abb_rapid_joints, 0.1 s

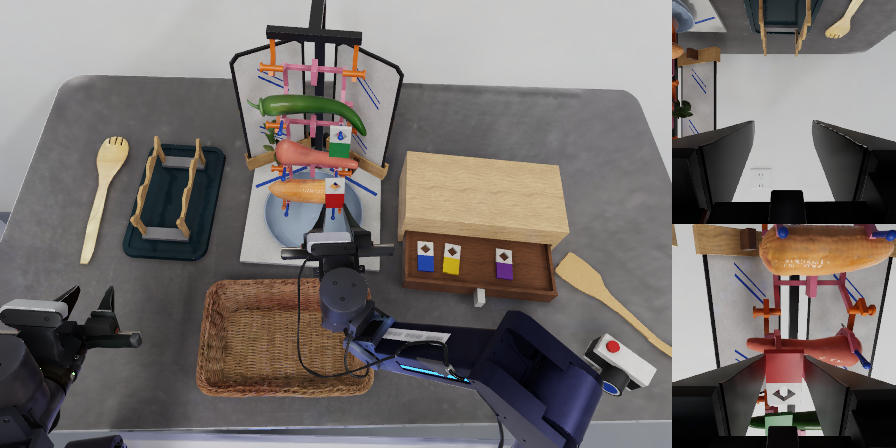R joints 52 106 49 56 49 0, 384 -13 195, 100 7 -5, -7 100 -1, 29. L joints 8 21 39 -41 7 2, 214 307 248, 91 2 -42, -2 100 0, 39. Camera -3 5 860, 48 -3 -88, 2 -100 4
T_ROB_R: MoveAbsJ [52.5,106.3,49.3,56.4,49.4,-0.2], vmax, fine, tool0;
T_ROB_R: g_MoveTo 28.9;
T_ROB_L: MoveAbsJ [8.2,20.9,38.6,-40.8,6.8,2.4], vmax, fine, tool0;
T_ROB_L: g_MoveTo 39.5;

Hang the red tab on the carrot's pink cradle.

T_ROB_R: MoveAbsJ [52.2,108.1,49.7,57.8,50.1,0.0], vmax, fine, tool0;
T_ROB_R: g_MoveTo 0.0;
T_ROB_L: g_MoveTo 39.9;
